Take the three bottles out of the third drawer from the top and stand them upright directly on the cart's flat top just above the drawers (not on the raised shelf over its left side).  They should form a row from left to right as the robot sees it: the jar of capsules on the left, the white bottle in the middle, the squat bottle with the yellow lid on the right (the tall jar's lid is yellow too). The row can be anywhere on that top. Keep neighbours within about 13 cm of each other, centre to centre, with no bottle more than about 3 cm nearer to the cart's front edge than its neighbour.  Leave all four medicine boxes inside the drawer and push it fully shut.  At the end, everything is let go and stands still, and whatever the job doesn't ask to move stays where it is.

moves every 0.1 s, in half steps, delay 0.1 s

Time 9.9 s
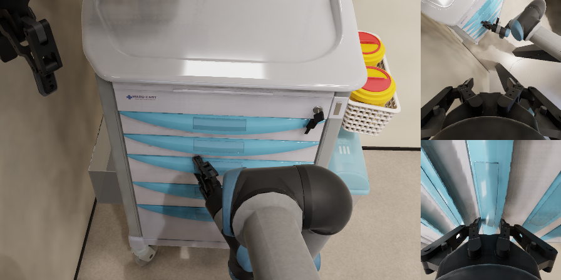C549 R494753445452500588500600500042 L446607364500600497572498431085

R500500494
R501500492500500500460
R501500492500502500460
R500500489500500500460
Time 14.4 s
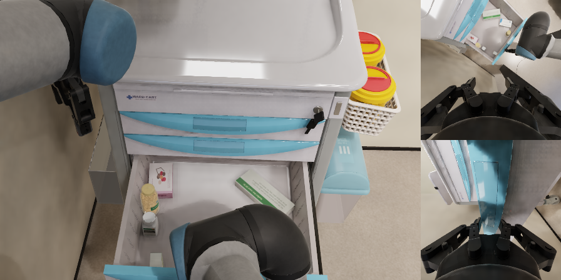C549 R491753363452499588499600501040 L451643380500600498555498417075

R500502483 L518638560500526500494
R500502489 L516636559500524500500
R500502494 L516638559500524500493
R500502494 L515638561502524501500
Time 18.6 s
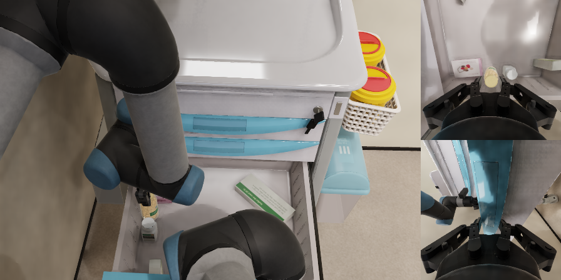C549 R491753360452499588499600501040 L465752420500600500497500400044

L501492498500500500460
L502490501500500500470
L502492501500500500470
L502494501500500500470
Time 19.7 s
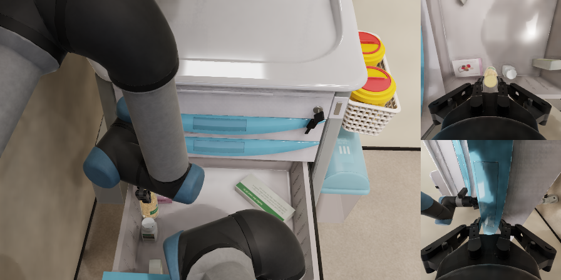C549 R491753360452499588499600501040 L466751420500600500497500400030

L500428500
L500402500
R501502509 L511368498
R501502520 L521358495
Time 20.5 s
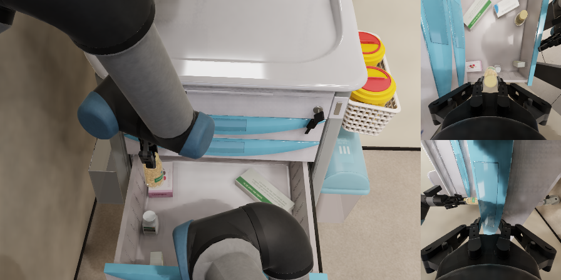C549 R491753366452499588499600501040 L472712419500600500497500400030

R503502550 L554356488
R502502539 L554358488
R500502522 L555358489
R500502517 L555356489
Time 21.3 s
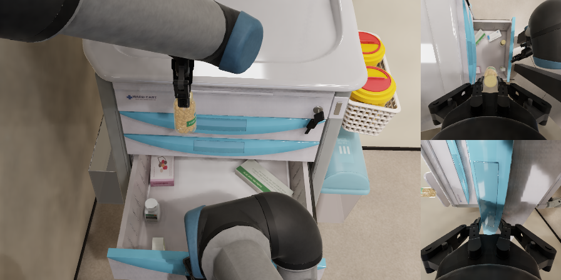C549 R491753374452499588500600501040 L492661417499600500497500400030

R501502509 L566420608
R501502509 L562448624
R501502509 L556482641
R501502509 L551494643
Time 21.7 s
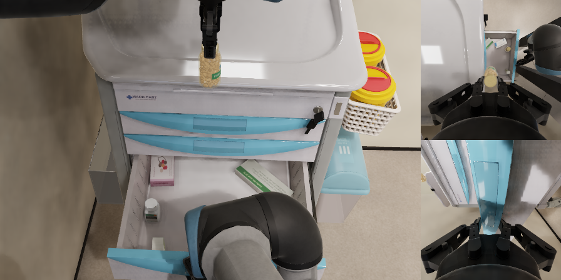C549 R491753374452499588500600501040 L504647436500600500497500400030

R501502509 L546504645
R501502509 L546506645
R501502509 L539518624
R501502509 L532532602
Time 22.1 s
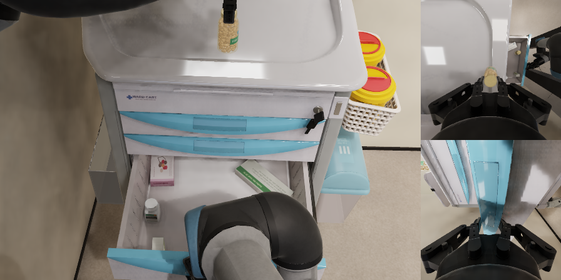C549 R491753374452499588500600501040 L513646461500600500497500400030

R501502509 L516548555
R501502509 L505556526
R501502509 L497548501
R501502509 L497538501
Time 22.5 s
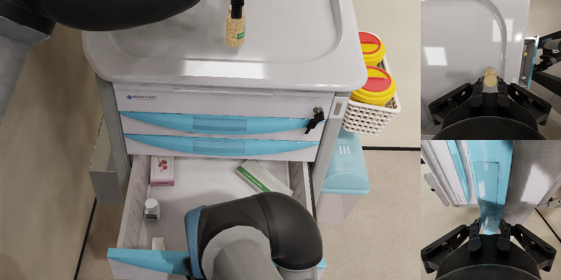C549 R491753374452499588500600501040 L516653471500600500497500400030

R501502509 L497522501
R501502509 L497514501
R501502509 L497508501
R501502509 L497508501
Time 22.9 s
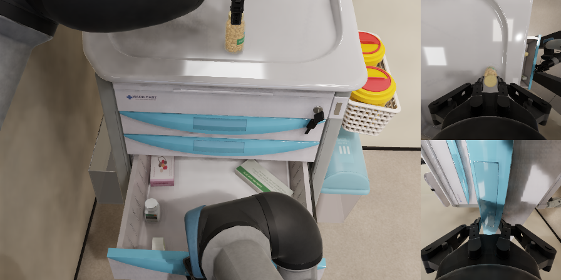C549 R491753374452499588500600501040 L516656471500600500497500400030

R501502509 L497506501
R501502509 L497506501
R501502509 L497504501
R501502509 L497504501
R501502509 L497504501
R501502509
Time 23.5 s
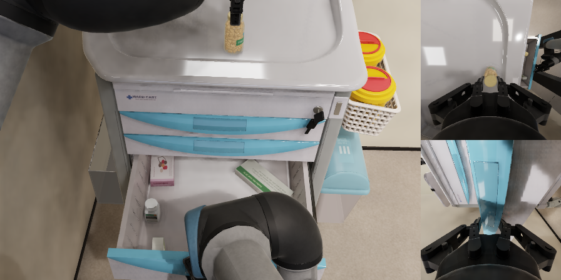C549 R491753374452499588500600501040 L516657471500600500497500400030

R501502509
R501502509
R501502509
R501502509 L502500501500500500526
R501502509 L502500501500500500526
R501502509 L500500500500500500526
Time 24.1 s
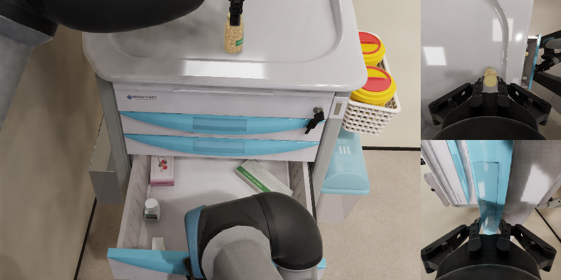C549 R491753374452499588500600501040 L515657471500600500497500400034

R501502509 L501500498500500500519
R501502509 L501486498500500500507
R501502509 L501470498
R501502509 L491446478
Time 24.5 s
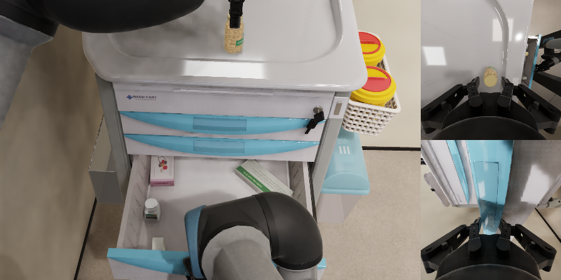C549 R491753374452499588500600501040 L515657471499600500497500400056

R501502509 L484430458
R501502509 L464444414
R501502509 L451470385
R501502509 L441492362
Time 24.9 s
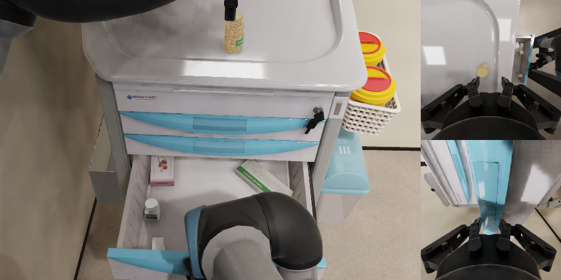C549 R491753374452499588500600501040 L511648462499600499497499400056

R501502509 L443490363
R501502509 L443496363
R501502509 L440502364
R501502509 L438528376
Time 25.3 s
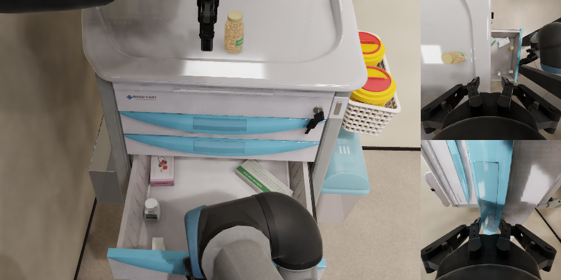C549 R491753374452499588500600501040 L500648437499600499497499400056

R501502509 L436552386
R501502509 L439590417
R501502509 L443610440
R501502509 L452630473
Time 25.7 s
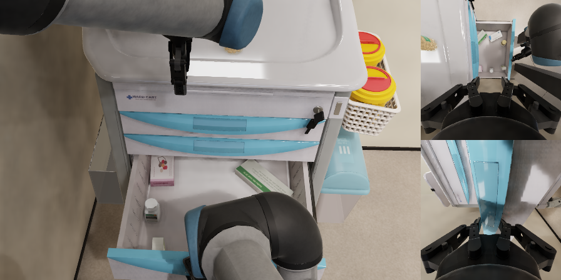C549 R491753374452499588500600501040 L488660419499600500497500400056

R501502509 L458636486
R501502509 L460642498
R501502509 L460644498
R501502509 L460644498
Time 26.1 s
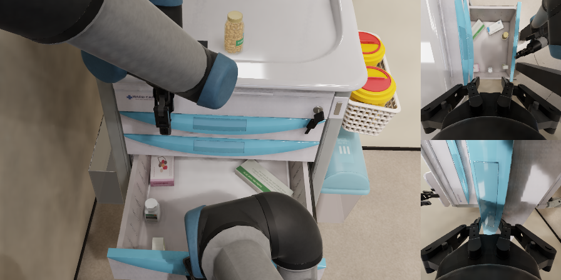C549 R491753374452499588500600501040 L481684416500600500497500400056

R501502509 L460644498
R501502509 L461644500
R501502509 L463646503
R501502509 L468640505
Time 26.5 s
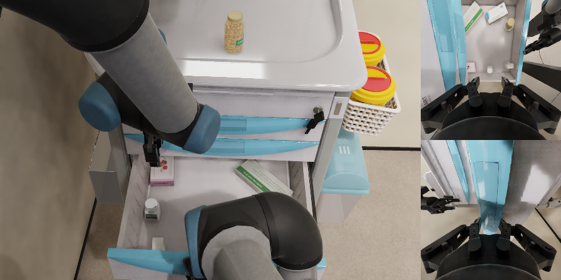C549 R491753374452499588500600501040 L474710417500600500497500400056

R501502509 L472634507
R501502509 L480610507
R501502509 L485594507
R501502509 L491562507
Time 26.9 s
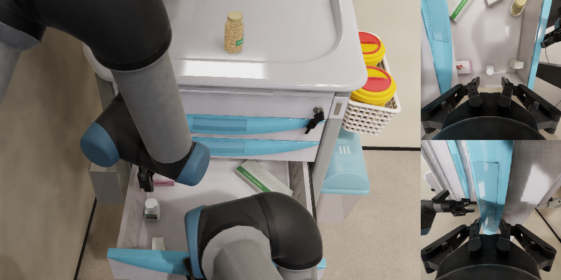C549 R491753374452499588500600501040 L469733418500600500497500400056

R501502509 L493546506
R501502509 L497520503
R501502509 L499508502
R501502509
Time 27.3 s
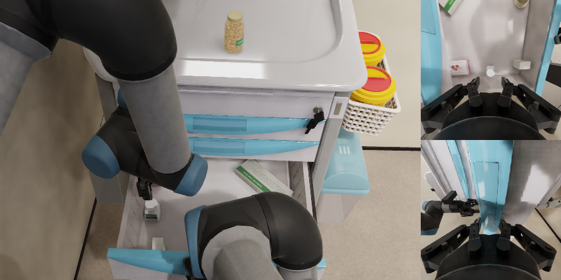C549 R491753374452499588500600501040 L468741418500600500497500400056

R501502509
R501502509
R501502509
R501502509
R501502509
R501502509 L500512500
R501502509 L500526500
R501502509 L500556500
R501502509 L500576500
R501502509 L499580497
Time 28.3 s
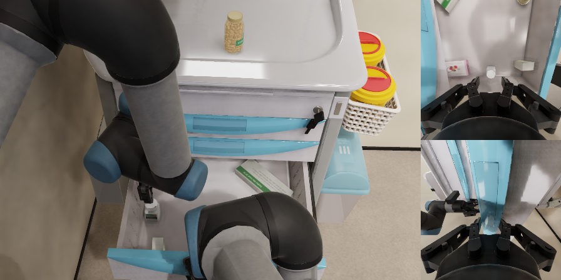C549 R491753374452499588500600501040 L468747419500600500497500400056

R501502509 L499568497
R501502509 L499548497
R501502509 L499538497
R501502509 L499522497498500499494
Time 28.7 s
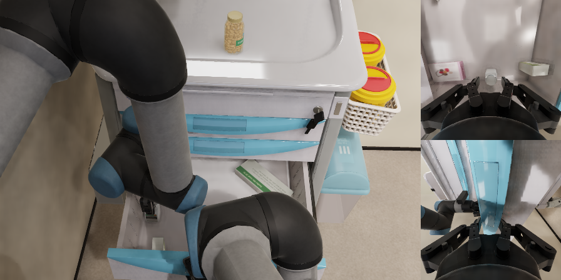C549 R491753374452499588500600501040 L468758419500600500497500400056

R501502509 L499514497498500499494
R501502509 L499506497500500500489
R501502509 L499506497500500500494
R501502509 L499504497500500500495
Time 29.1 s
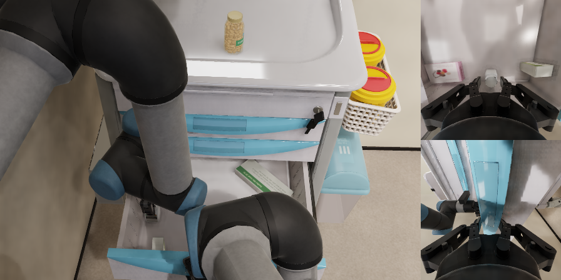C549 R491753374452499588500600501040 L468759419500600500497500400047

R501502509 L500504496
R501502509 L500500496500500500460
R501502509 L500498496500500500460
R501502509 L500496496500500500460
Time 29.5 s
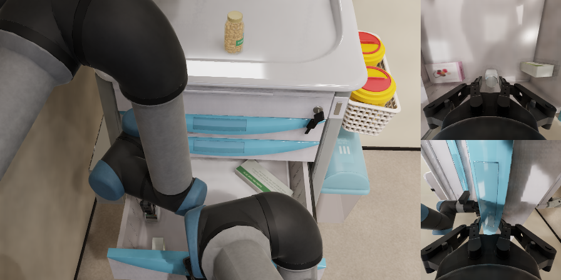C549 R491753374452499588500600501040 L468759419500600500497500400036

R501502509 L500494496500500500470
R501502509 L501496498500500500471
R501502509 L501496498500500500471
R501502509
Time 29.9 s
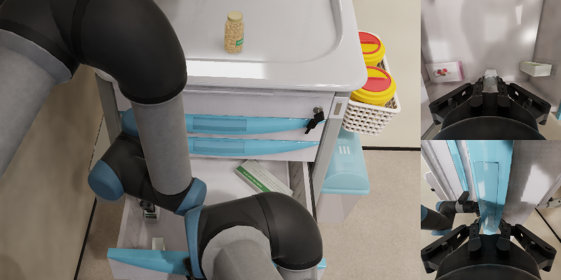C549 R491753374452499588500600501040 L468759419500600500497500400029

R501502509
R501502509
R501502509
R501502509
R501502509
R501502509 L502486501
R501502509 L500470500
R501502509 L500434500
R501502509 L500408500
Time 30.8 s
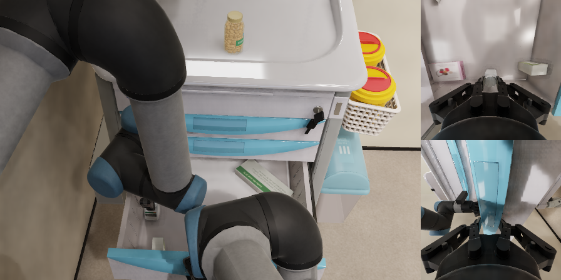C549 R491753374452499588500600501040 L468755418500600500497500400029

R502502518 L511376498
R502502529 L522364498
R502502552 L544360495
R502502569 L556366493
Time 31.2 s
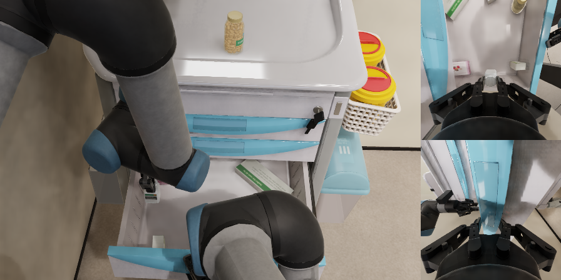C549 R491753376452499588500600501040 L470734418500600500497500400029

R502500584 L567368491
R502500591 L567368491
R503500582 L567368491
R503500572 L566368490
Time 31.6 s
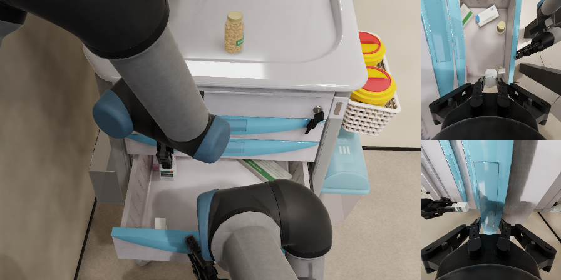C549 R492753389452499588500600501040 L482710417500600500497500400029

R503500550 L567368491
R502500539 L567368493
R502500524 L570368496
R501500515 L569368498
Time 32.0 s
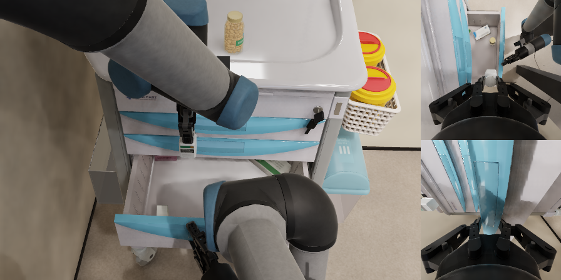C549 R492753397452499588500600501040 L494686415500600500497500400029

R501500509 L575374516
R501500509 L578378531
R501500509 L582400565
R501500509 L581416586
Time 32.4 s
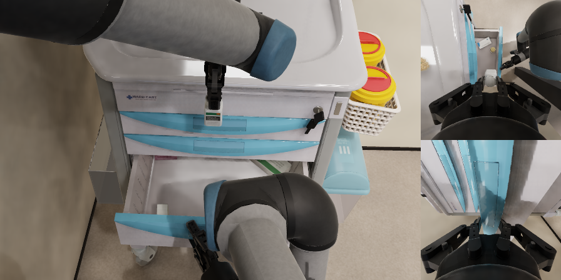C549 R492753397452499588500600501040 L507664418500600500497500400029

R501500509 L575450614
R501500509 L569472624
R501500509 L563496635
R501500509 L557502637
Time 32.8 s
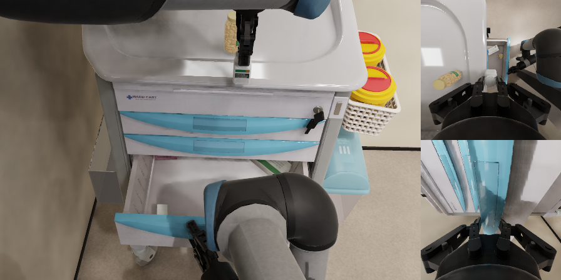C549 R492753397452499588500600501040 L520654438500600500497500400029

R501500509 L556506636
R501500509 L552508633
R501500509 L544522611
R501500509 L535538590
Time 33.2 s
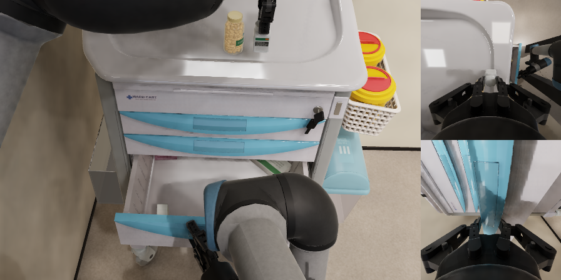C549 R492753397452499588500600501040 L531654462500600500497500400029

R501500509 L517552547
R501500509 L505556521
R501500509 L496548500
R501500509 L496538500
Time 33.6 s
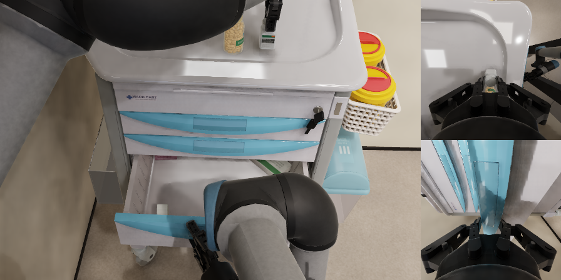C549 R492753397452499588500600501040 L535661471500600500497500400029

R501500509 L496524500
R501500509 L496516500
R501500509 L497510501
R501500509 L496510500
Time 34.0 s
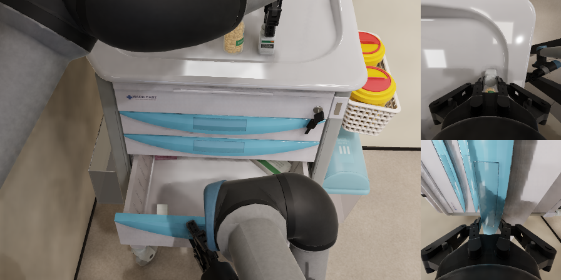C549 R492753397452499588500600501040 L535663471500600500497500400029

R501500509 L496510500
R501500509 L497508501
R501500509 L497508501
R501500509 L497508501
R501500509 L497508501
R501500509 L497508501
R501500509 L497508501
R501500509 L497508501
R501500509 L497508501
R501500509 L497508501
R501500509 L497506501
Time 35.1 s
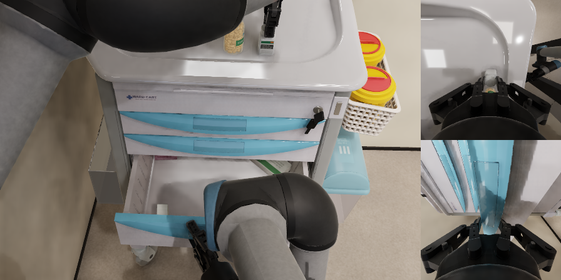C549 R492753397452499588500600501040 L534664471500600500497500400029

R501500509 L497504501
R501500509 L497504501
R501500509498502499522 L498504499499500502527
R501500509498502499522 L498504499499500502527
R503500510498502499522 L498504499500500500527
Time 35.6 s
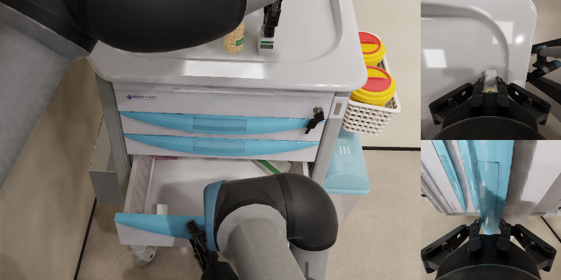C549 R492753397452499588500600501044 L534664471500600500497500400032

R501498509500500500515 L500504500498500499520
R517496506 L500488500500500500509
R532496506 L500470500
R571496503504500501500 L500448477500508500500
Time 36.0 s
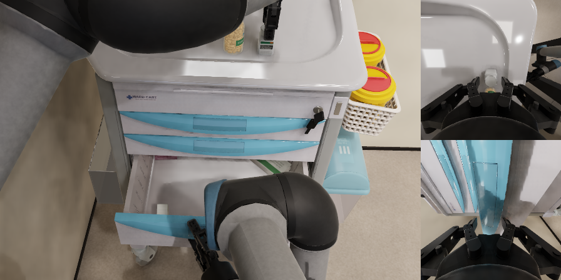C549 R493754397452500588500600500062 L534664471500600500497500400056

R598496501 L500432455499514497500
R627496497506502502500 L500444408499530497500
R634498495505502504500 L500470376499538497500
R621498496 L501490351499548497500
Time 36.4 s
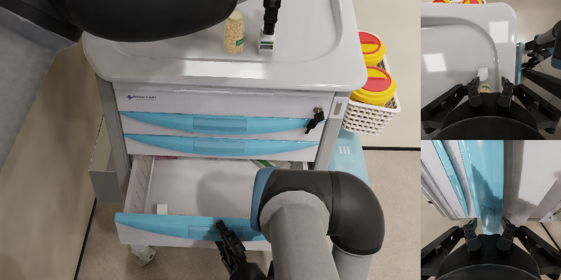C549 R511753397452498588499600502062 L533656461500600498486499401056

R604498496 L501488351500546496500
R569498498 L500500353498550495500
R552498498502500501500 L500512353498552495500
R523498500 L500548370497558497500
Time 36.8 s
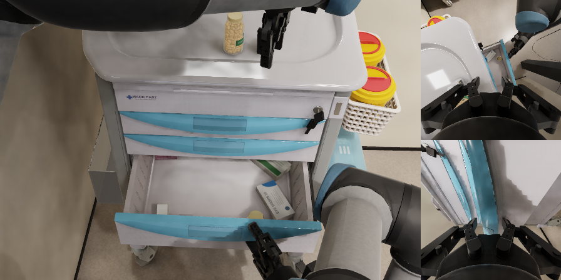C549 R527753396453496588498600503062 L532657434501600497458497409056

R515498501 L501572385498562495500
R503500503 L502610422498560495500
R503500503 L503624446498556495500
R503500503 L503640475499550497500
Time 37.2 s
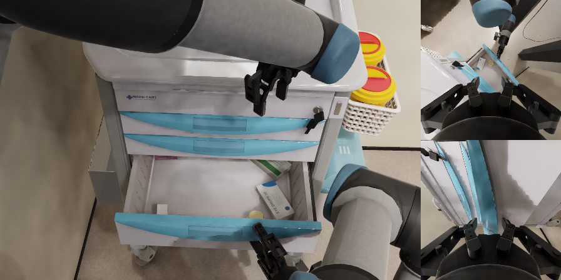C549 R529753396452496588498600504062 L532672416502600494428497431056

R504498501 L502642484497550497500
R504498501 L502646490497548497500
L502646490497548497500
L501648492498546499500
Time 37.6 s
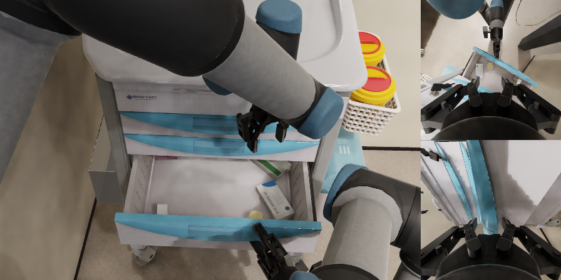C549 R529753396452496588498600504062 L532697413502600492410498456056

L501648492496546499500
L502640494496544499500
L501634496497544497500
L501610498499536497500
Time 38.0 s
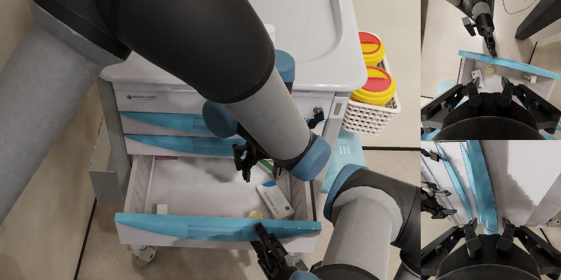C549 R529753396452496588498600504062 L532724412500599490401498483056

L503594499499530497500
L503562499501520498500
L504546501501514498500
L502518501501506498500
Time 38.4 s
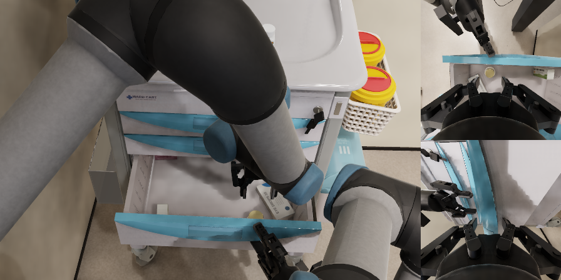C549 R530753396452496588498600504062 L532739412499599489400499501056

L504508501
hold
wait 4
L503514499
L503530499
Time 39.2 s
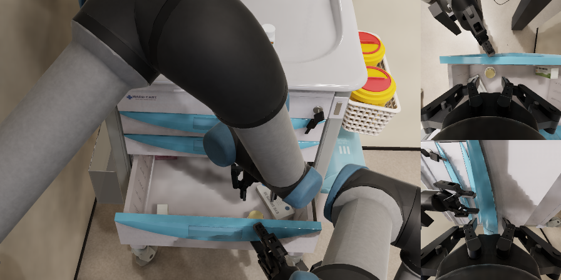C549 R530753396452496588498600504062 L532741412500599489400500502056

L503564499
L502588501
L503590499
L503576499
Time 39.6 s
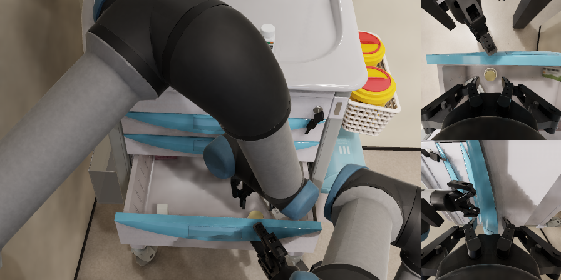C549 R530753396452496588498600504062 L532753412500599490400500502056

L501552498
L500542500
L500524500499500502494
L500514500499500502494
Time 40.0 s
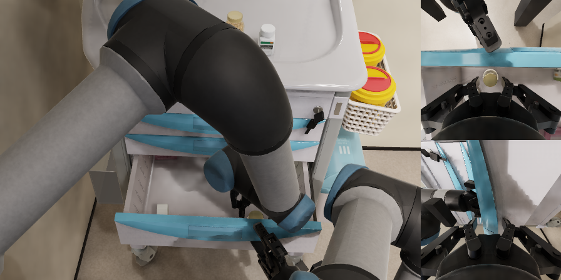C549 R530753396452496588498600504062 L532762412500599490400500503056

L500504500500500500488
L499504497500500500493
L499502497500500500494
L497502497
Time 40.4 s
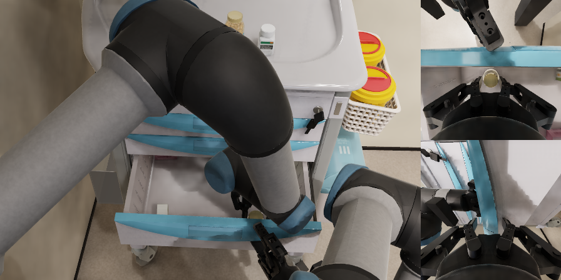C549 R530753396452496588498600504062 L533763412500599490400500503044

L498498499500500500460
L498496499500500500460
L498494499500500500460
L498492499500500500466
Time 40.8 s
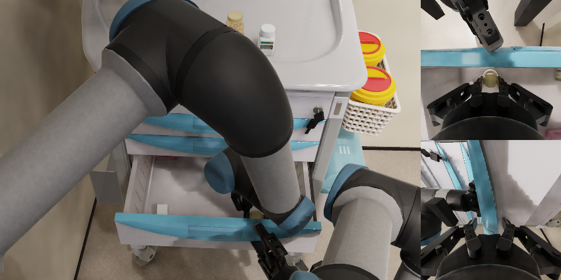C549 R530753396452496588498600504062 L533763412500599490400500503034

L500492500500500500466
L500494500500500500466
L500496500
L500496500
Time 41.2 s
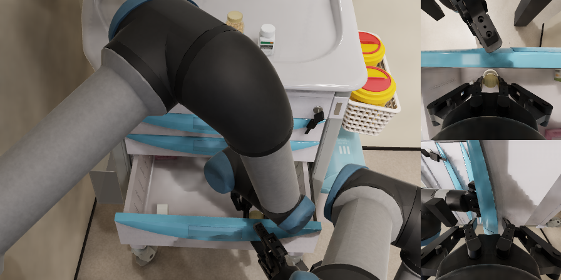C549 R530753396452496588498600504062 L532762412499599489400500503034

L499496502
L501496503
L502498501
hold
L501484503
L501468503
L500432504
L500408504
L504376508500504500490
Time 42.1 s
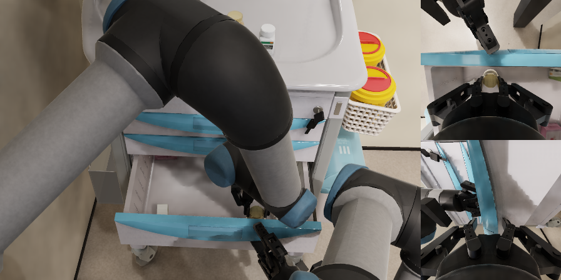C549 R530753396452496588498600504062 L532755412499599489400500503034

L508362507500506500490
L512352507500514500490
L518352504500518500490
R501500509 L520352503500522500490
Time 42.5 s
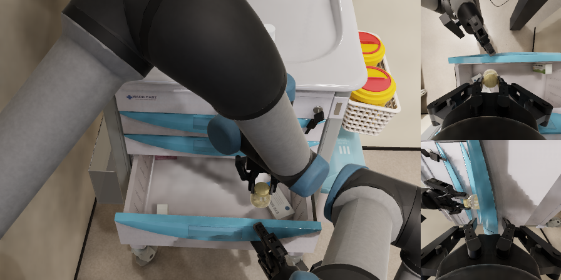C549 R530753396452496588498600504062 L534731413499599489400500508034

R500500517 L521354501500520500490
R500502539 L521354501500520500490
R502502552 L521354501500522500490
R502500575 L522352504502522501490
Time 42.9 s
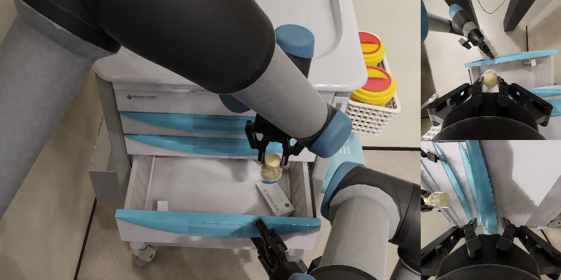C549 R530753400452496588498600504062 L538705413497599489402500521034

R502500586 L522352504502522501490
R501500599 L524354515503522499490
R501500599 L526354527501524498490
R501500599 L529370558501526498490
